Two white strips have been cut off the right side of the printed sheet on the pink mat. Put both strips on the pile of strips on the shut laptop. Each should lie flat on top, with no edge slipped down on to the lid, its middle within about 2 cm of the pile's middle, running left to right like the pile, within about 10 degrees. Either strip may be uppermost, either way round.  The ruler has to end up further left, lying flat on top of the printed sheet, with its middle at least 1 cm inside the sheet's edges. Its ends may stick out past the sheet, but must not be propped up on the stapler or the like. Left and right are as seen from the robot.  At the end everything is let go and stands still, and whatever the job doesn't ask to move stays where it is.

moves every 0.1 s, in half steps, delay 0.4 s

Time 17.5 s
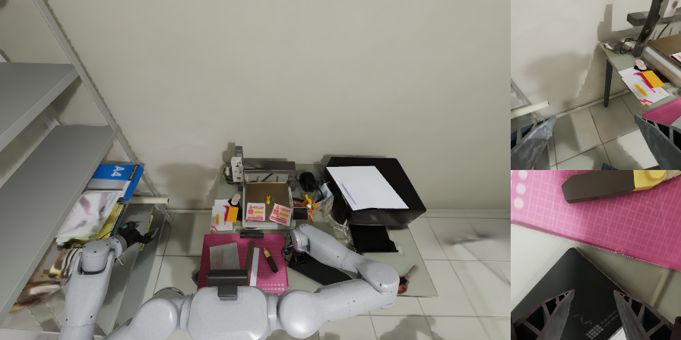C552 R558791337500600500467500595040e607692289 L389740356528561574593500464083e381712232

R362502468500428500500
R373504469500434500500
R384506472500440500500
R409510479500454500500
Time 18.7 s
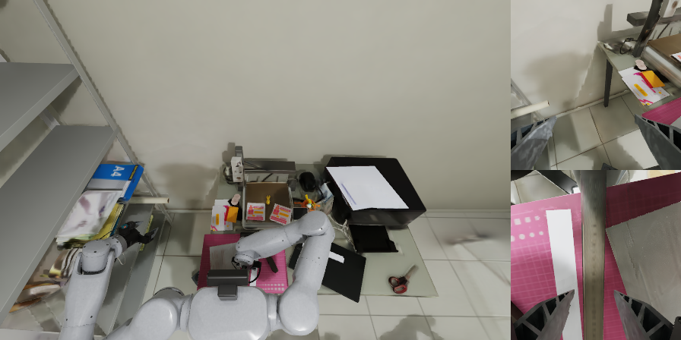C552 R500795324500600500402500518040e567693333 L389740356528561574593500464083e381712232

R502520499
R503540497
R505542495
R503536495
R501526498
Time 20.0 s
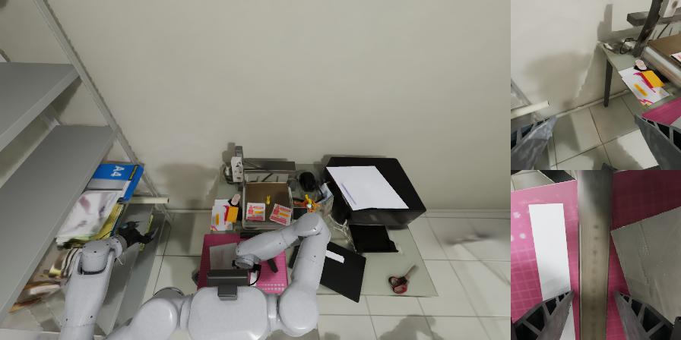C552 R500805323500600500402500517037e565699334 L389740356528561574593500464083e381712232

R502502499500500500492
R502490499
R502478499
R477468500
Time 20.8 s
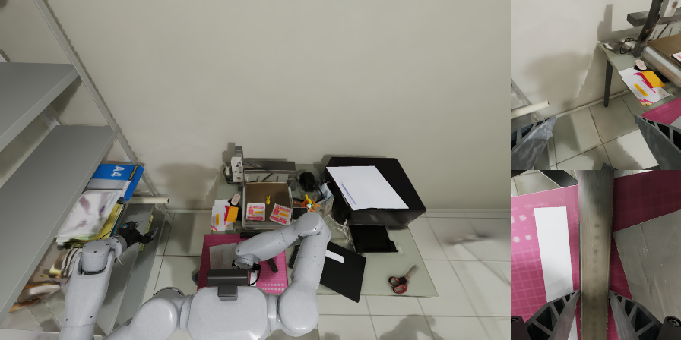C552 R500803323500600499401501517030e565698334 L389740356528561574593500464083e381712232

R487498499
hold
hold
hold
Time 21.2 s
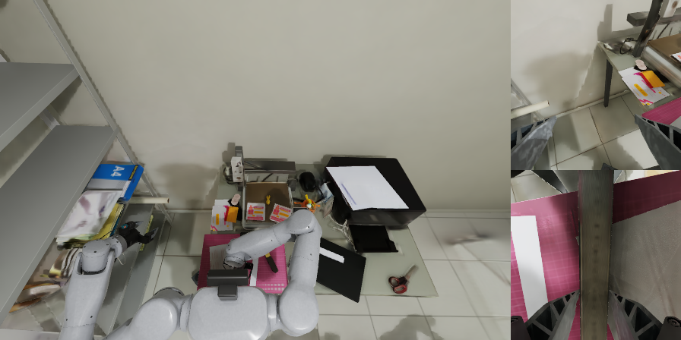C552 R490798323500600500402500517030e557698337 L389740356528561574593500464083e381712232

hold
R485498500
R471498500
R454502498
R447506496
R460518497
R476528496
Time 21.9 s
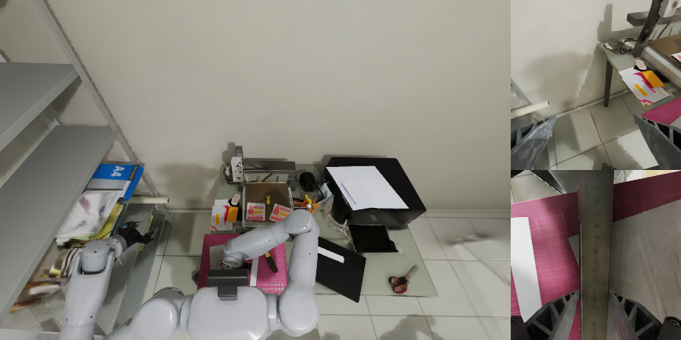C552 R487798323500600500402500517030e554698337 L389740356528561574593500464083e381712232

R491526498
R498520499
R500512500
R499508498
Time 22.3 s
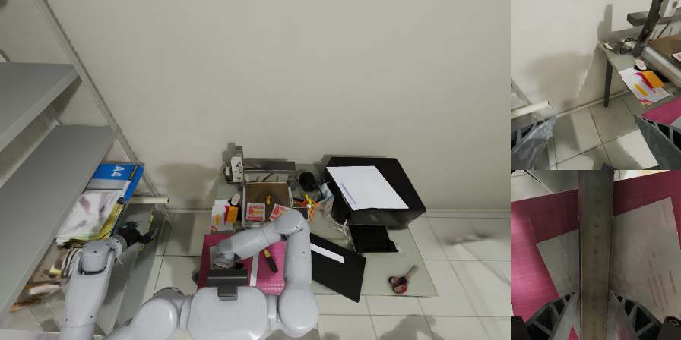C552 R479800323500600500402500517030e546701338 L389740356528561574593500464083e381712232

R500504500500500500514
R500502500500500500512
R500502500500500500508
hold
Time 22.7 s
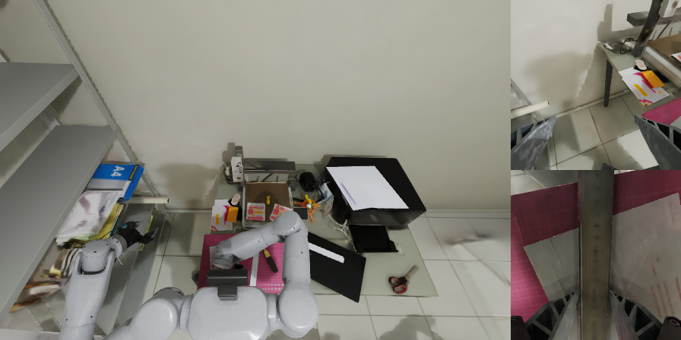C552 R478804323500600500402500517030e545703338 L389740356528561574593500464083e381712232

hold
hold
R500488500
R500476500
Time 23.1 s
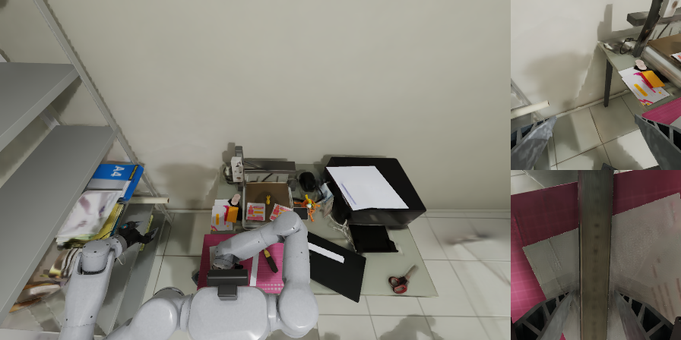C552 R478804323500600500402500517040e545703338 L389740356528561574593500464083e381712232

R505458503
R512448507
R551460513502498501500
R586478518502496501500
R607492520500496500500
R607498520
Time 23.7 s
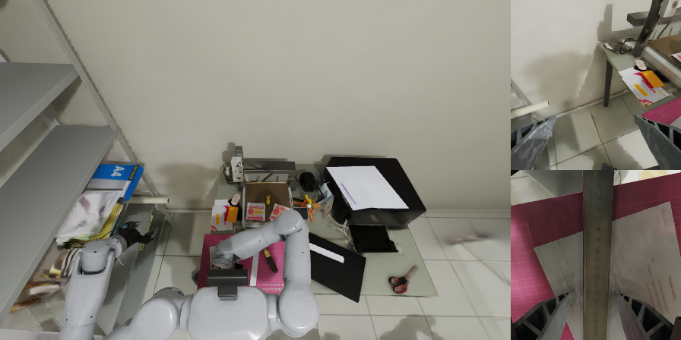C552 R479799322501600499401501517040e547700338 L389740356528561574593500464083e381712232

R594500518502500499500
R578498514502498499500
R555498510
R538498508
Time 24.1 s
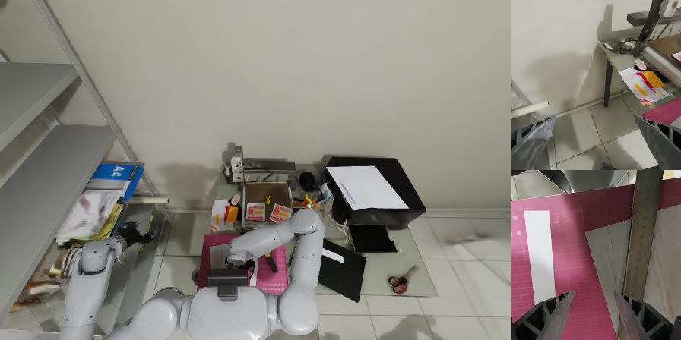C552 R495796324500600499401500513040e561694335 L389740356528561574593500464083e381712232

R518498505
R505498503
hold
hold
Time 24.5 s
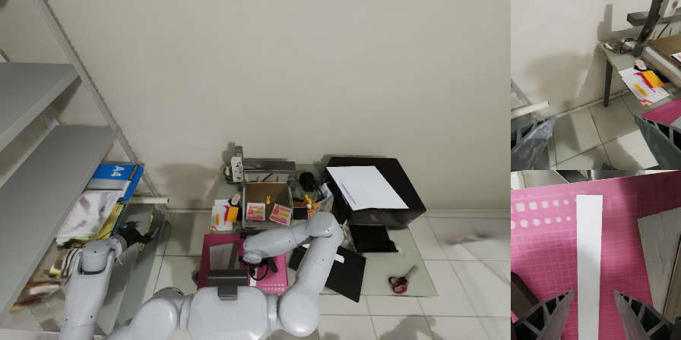C552 R508796326500600500401500511040e573690330 L389740356528561574593500464083e381712232

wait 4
R501518502
R501538502
R503542497
R501536496
R501526496
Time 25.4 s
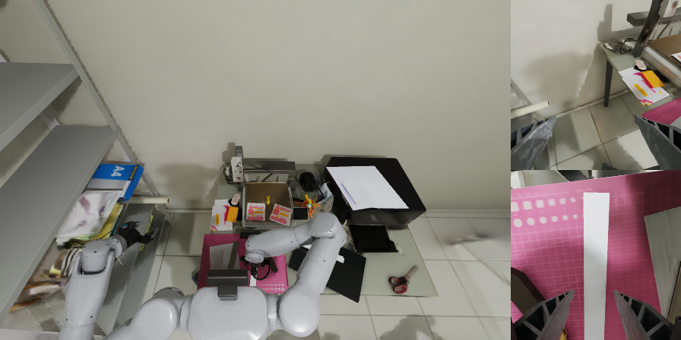C552 R510796327500600501401500511040e575690329 L389740356528561574593500464083e381712232

R501518496
R501512498
R501510498
R501506498
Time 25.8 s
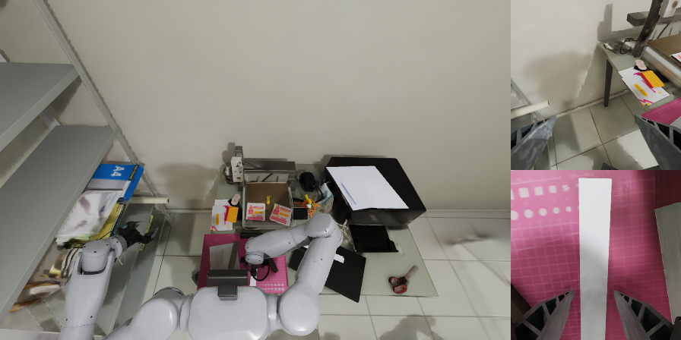C552 R510802327499600501401499512040e573693330 L389740356528561574593500464083e381712232

R501504498
R502504499498500499483
R502504499498500499483
R502502499500500500490
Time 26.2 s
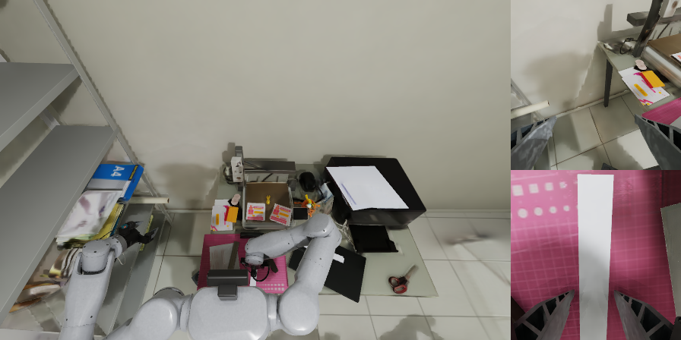C552 R510805327500600501401500512040e572695331 L389740356528561574593500464083e381712232

R501502498
R501502498
R501502498
R501490498499500498506
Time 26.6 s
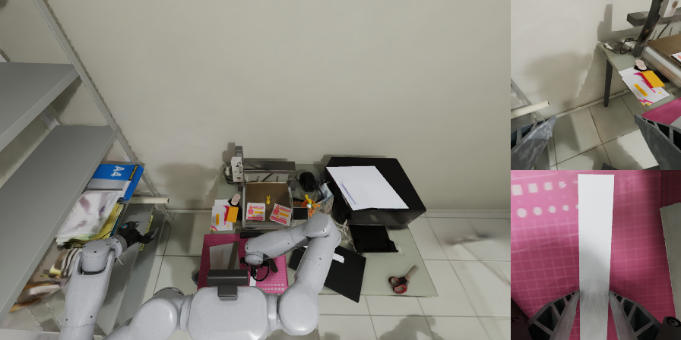C552 R510805327500600500401500511029e572695331 L389740356528561574593500464083e381712232

R501478498
R500454500
R497438505
R498456507
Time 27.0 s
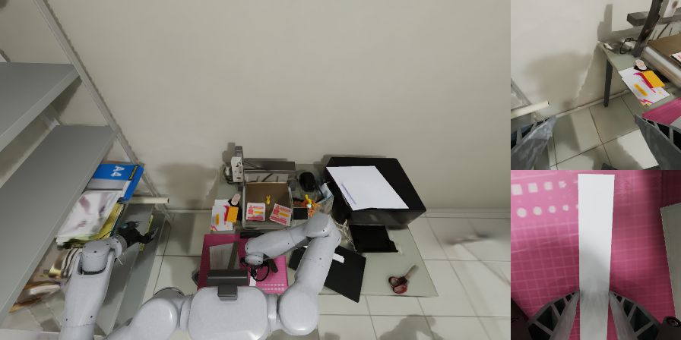C552 R510805327500600500401500511029e573694331 L389740356528561574593500464083e381712232

R498482507
R499496502
hold
hold
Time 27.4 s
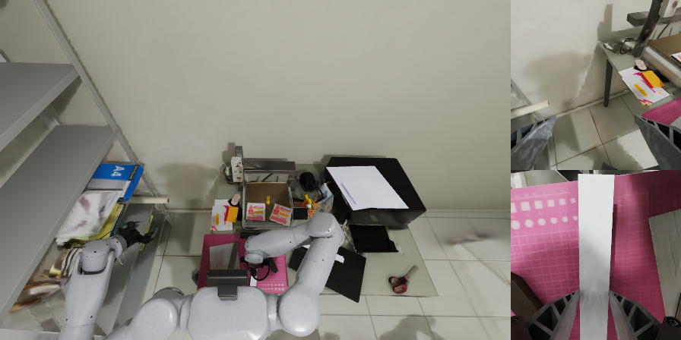C552 R510797326501600499401501511029e574690330 L389740356528561574593500464083e381712232

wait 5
R518494503500508500500
R533488507500518500500
R563482516500532500500
R584480520500540500500
R606480524500550500500
R620480527501556502500
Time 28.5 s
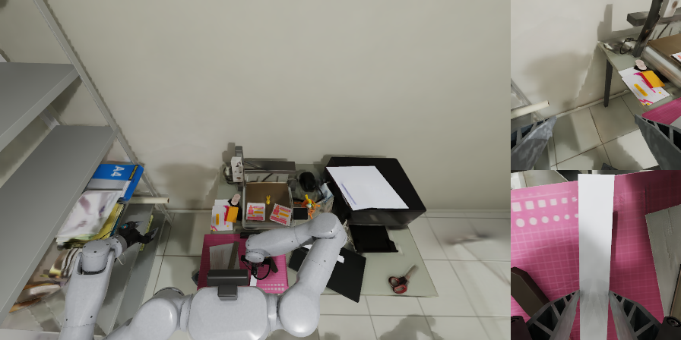C552 R511795327500600500401500513029e576689329 L389740356528561574593500464083e381712232

R624484530502560501500
R624490530502562499500
R626498529500562500500
R626502529501560502500
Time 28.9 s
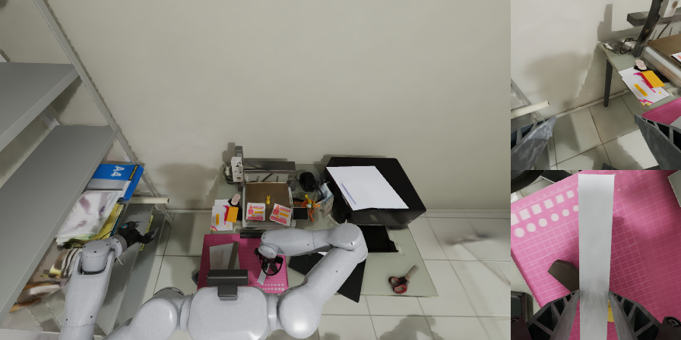C552 R529791331500600499409501542029e592687314 L389740356528561574593500464083e381712232

R628502527502560501500
R628502527502560499500
R626502527500560500500
R626502529500558500500
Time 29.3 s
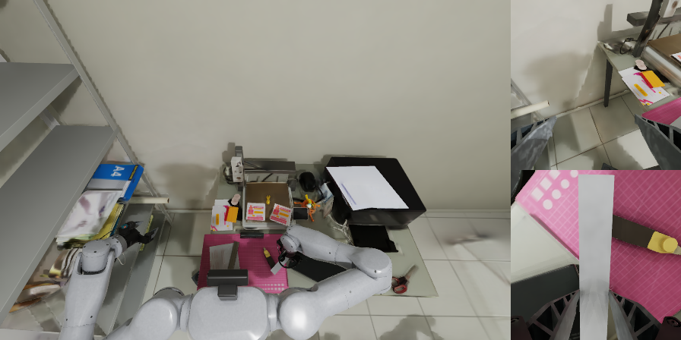C552 R554790337500600499434501575029e605688294 L389740356528561574593500464083e381712232

R619502525502554499500
R608502522501550498500
R585502516499538498500
R568502514500528500500
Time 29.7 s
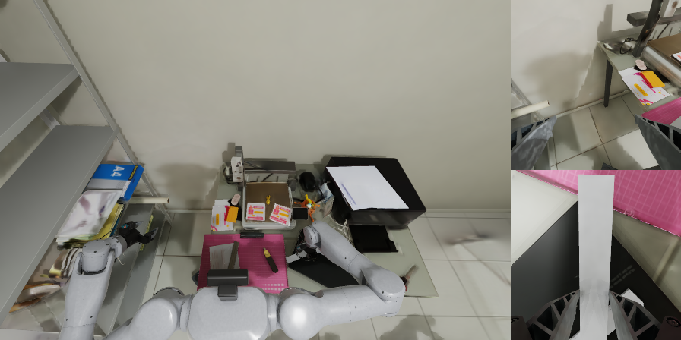C552 R579790342499600499470500595029e609692280 L389740356528561574593500464083e381712232

R544502509500518500500
R530502504499512498500
R513502501499506498500
R506502498
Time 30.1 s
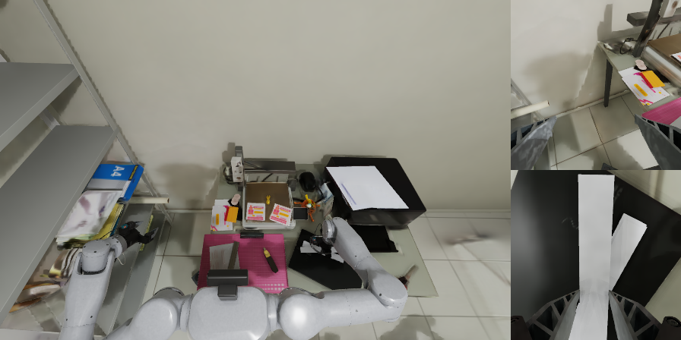C552 R598790346500600500500500600029e609693277 L389740356528561574593500464083e381712232

hold
hold
hold
hold
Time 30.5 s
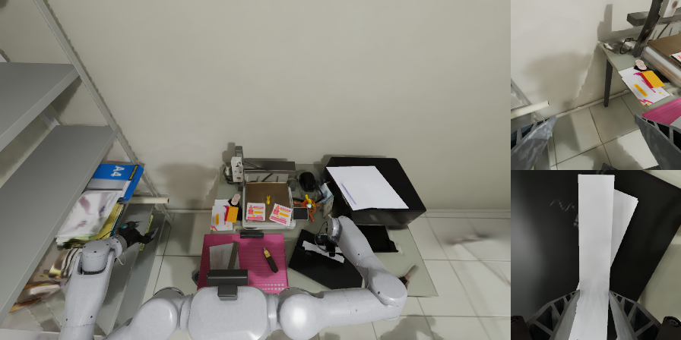C552 R603790347500600500508500600029e609693278 L389740356528561574593500464083e381712232

R502510499500512500500
R500516500500522500500
R501524498500530500500
R501528498500536500500
R503526495498532501500
R503522497498526499500
R503518497498514499500
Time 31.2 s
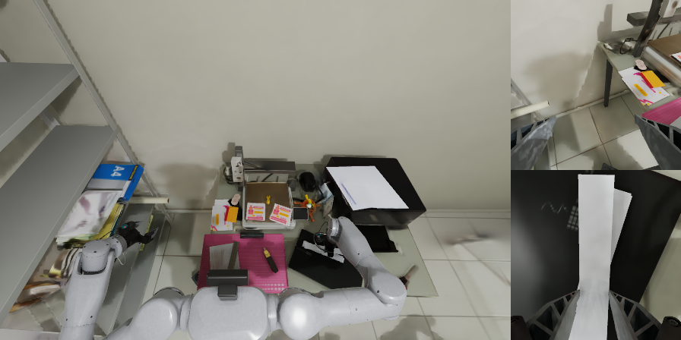C552 R603792348500600501519499598029e609693279 L389740356528561574593500464083e381712232

R501518498
R501512498500500500514
R501504498500500500513
R501502498500500500508
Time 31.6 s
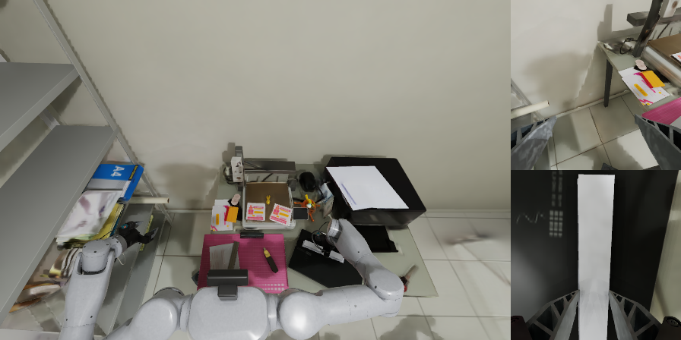C552 R603797348500600500540500592029e609693281 L389740356528561574593500464083e381712232

hold
hold
hold
R500488500
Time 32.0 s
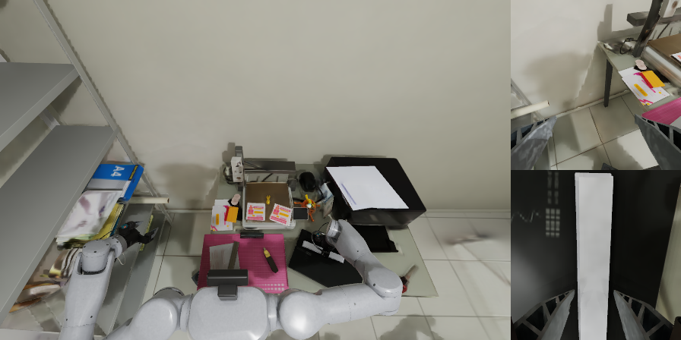C552 R603798347500600500540500592040e609693282 L389740356528561574593500464083e381712232

R500476500
R499450504
R499430504
R498424509
R498426509
R498446509
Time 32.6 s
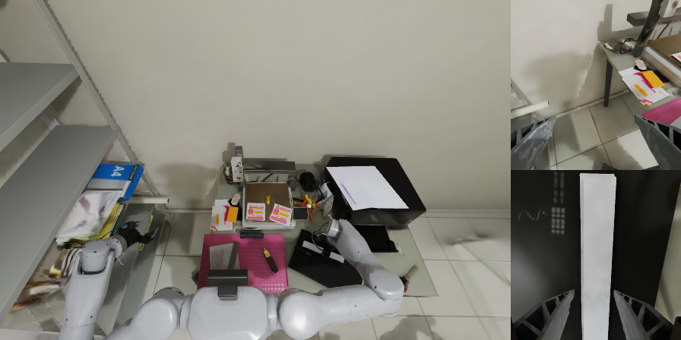C552 R603795346500600499540501592040e609693280 L389740356528561574593500464083e381712232

R498464509
R499482504
R501492504
hold
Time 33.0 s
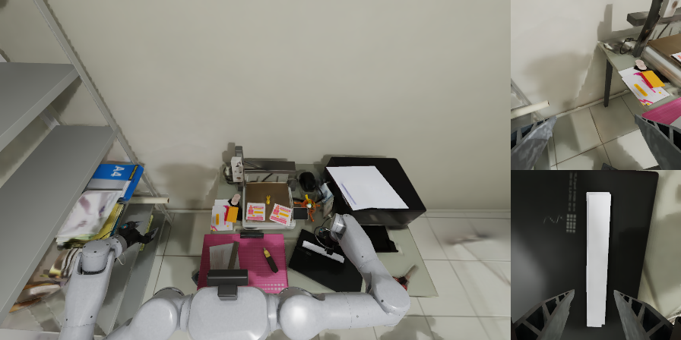C552 R603783346500600499540501592040e610694274 L389740356528561574593500464083e381712232

hold
hold
hold
hold
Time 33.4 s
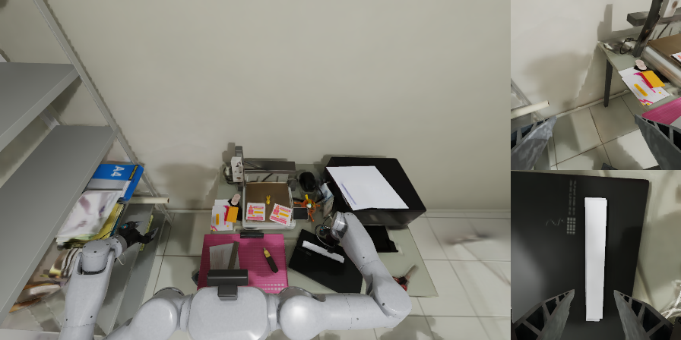C552 R603779347500600500540500592040e610694273 L389740356528561574593500464083e381712232

hold
hold
hold
hold
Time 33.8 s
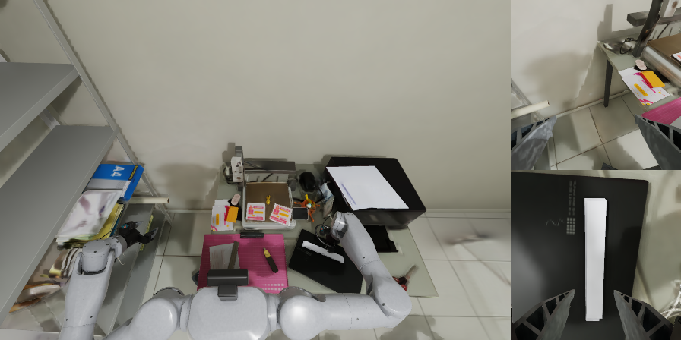C552 R603779347500600500540500592040e610694273 L389740356528561574593500464083e381712232

hold
hold
hold
hold
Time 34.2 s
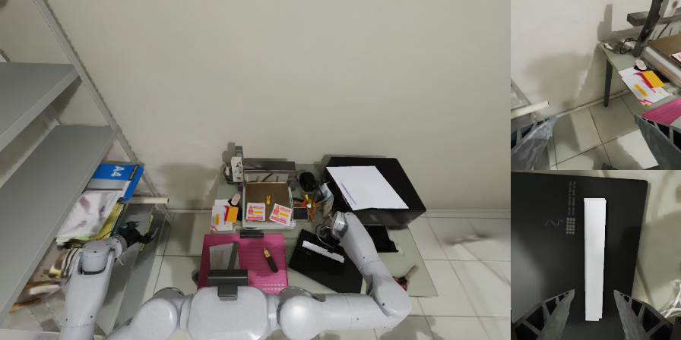C552 R603778347500600500540500592040e610694273 L389740356528561574593500464083e381712232

hold
hold
hold
hold
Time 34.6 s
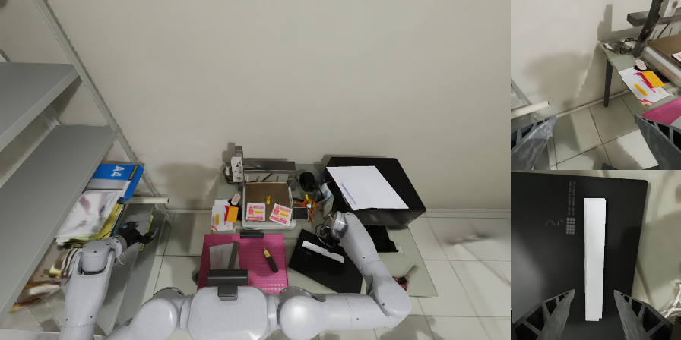C552 R603778347500600500540500592040e610694273 L389740356528561574593500464083e381712232

done
